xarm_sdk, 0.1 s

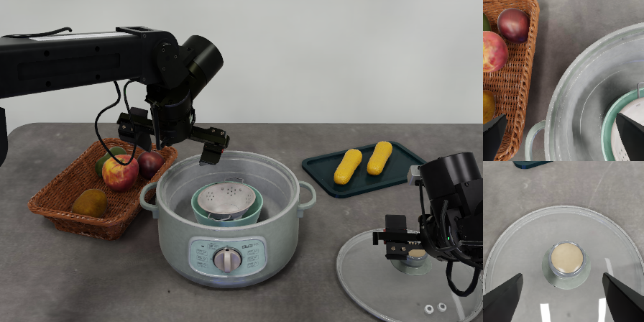R 231 -287 109, 72 -6 -69, -8 -100 0, 65. L 387 89 177, 54 6 -84, -19 -96 -19, 87. Camera -331 -7 581, 86 -2 -50, -2 -100 0
right.set_servo_cartesian([231.4, -286.7, 108.8, 180.0, -46.0, -4.9])
right.set_gripper_position(632)
left.set_servo_cartesian([387.1, 89.4, 177.4, -167.0, -30.6, -18.1])
left.set_gripper_position(842)

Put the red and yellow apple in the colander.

right.set_servo_cartesian([231.4, -286.9, 109.0, 180.0, -46.1, -4.9])
right.set_gripper_position(642)
left.set_servo_cartesian([407.8, 116.8, 179.4, -170.4, -33.2, -17.3])
left.set_gripper_position(850)
